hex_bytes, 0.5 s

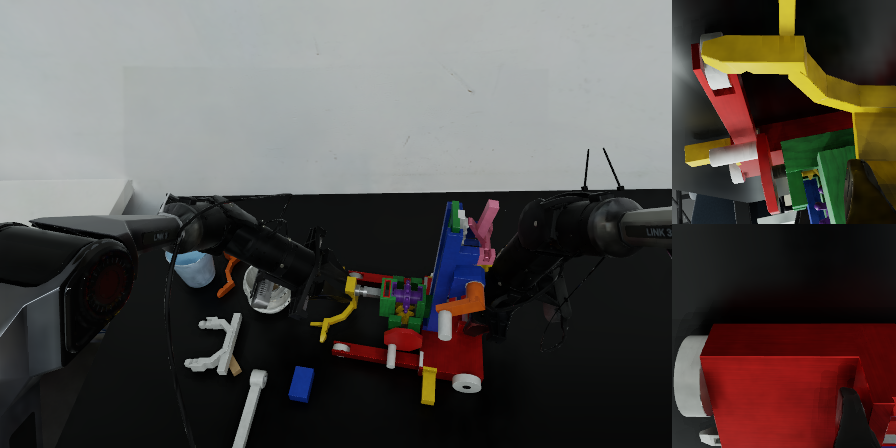R 187 581 333, -25 97 5, -19 0 -98, 36. L -13 544 369, 74 67 -1, 19 -20 96, 24. Camera 635, -3 73 68, 100 4 0

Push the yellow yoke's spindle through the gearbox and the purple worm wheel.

800800800800800800FFF7A47FA86A800800800FFF
